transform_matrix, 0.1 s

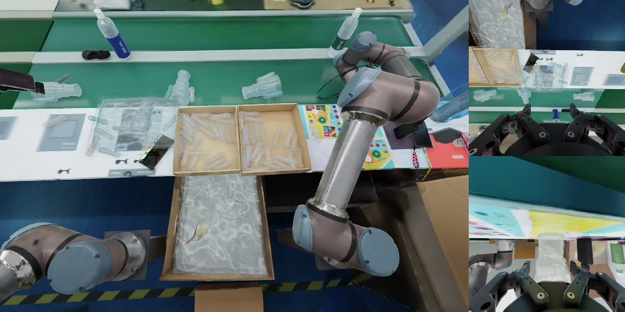R 508 -629 68, -96 -25 -12, 25 -97 0, 87. L 374 442 423, 48 0 -88, 0 100 0, 88. Camera 77 0 755, 36 -3 -93, -4 -100 2
right matrix: 0.115 0.252 -0.961 0.508 0.031 -0.968 -0.250 -0.629 -0.993 -0.001 -0.119 0.068; gripper: 0.087
left matrix: -0.876 -0.003 0.482 0.374 -0.004 1.000 -0.001 0.442 -0.482 -0.002 -0.876 0.423; gripper: 0.088

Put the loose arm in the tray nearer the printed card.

right matrix: 0.115 0.252 -0.961 0.513 0.031 -0.968 -0.250 -0.627 -0.993 -0.001 -0.119 0.070; gripper: 0.088
